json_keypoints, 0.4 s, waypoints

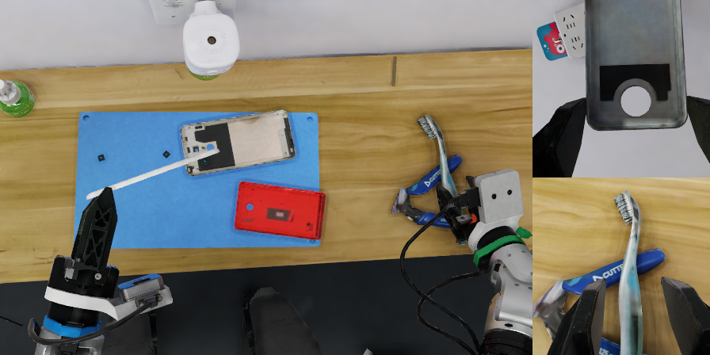R 286 -302 34, 75 21 -63, 26 -97 -2, 40. L 232 132 229, 98 -20 6, 11 26 -96, 69. Camera 144 9 864, 18 -6 -98, 1 -100 6
{"right": {"points": [195.7, -327.5, 109.2, 277.9, -272.8, 34.7, 293.6, -330.7, 33.6]}, "left": {"points": [114.5, 156.0, 221.8, 236.9, 143.4, 186.5, 226.8, 120.3, 271.8]}}

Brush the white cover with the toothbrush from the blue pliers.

{"right": {"points": [202.0, -323.1, 99.3, 283.5, -268.6, 24.2, 299.4, -325.1, 23.4]}, "left": {"points": [122.0, 157.8, 247.0, 231.2, 135.0, 196.7, 240.9, 129.0, 243.2]}}
